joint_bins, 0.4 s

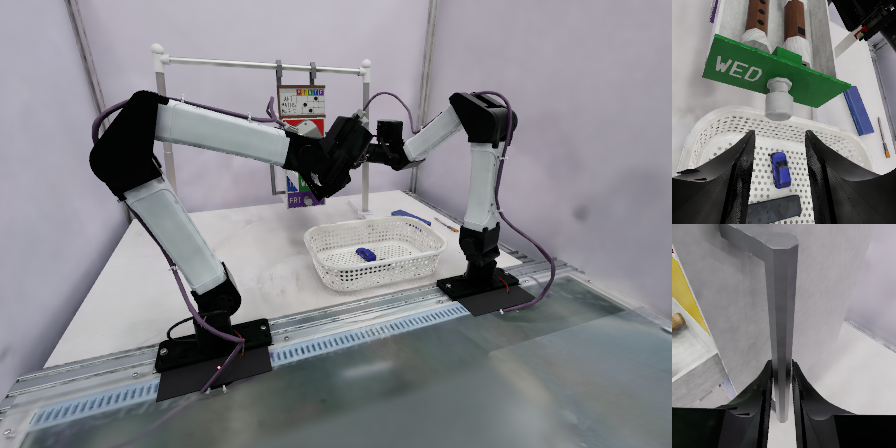R joints 18 95 55 40 -26 0, 447 -81 237, 71 70 0, 70 -71 0, 12. L joints -82 71 53 -20 -71 -66, 192 26 241, 97 -13 -21, -1 -87 49, 36. Camera -499 243 456, 86 -30 -40, -33 -94 0

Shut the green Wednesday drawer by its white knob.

128 128 128 128 128 128 0 128 127 119 142 126 131 104
